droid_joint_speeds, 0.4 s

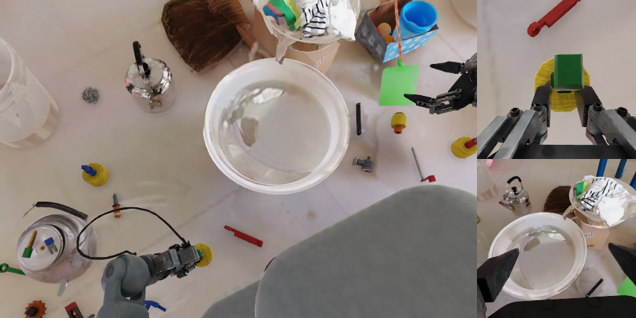R joints -134 51 110 121 53 -33 -50, 299 -463 537, 76 29 -58, 35 -94 0, 101. L joints 85 -53 -18 -103 28 3 66, 204 159 107, -3 -50 -87, -100 6 0, 24. Camera 110 68 1198, 28 -14 -95, -44 -90 0

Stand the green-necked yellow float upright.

[0.00, 0.00, 0.00, 0.00, 0.00, 0.00, 0.00, 0.00, -0.55, 0.32, 0.24, 0.19, -0.49, -0.20, 0.27, 1.00]
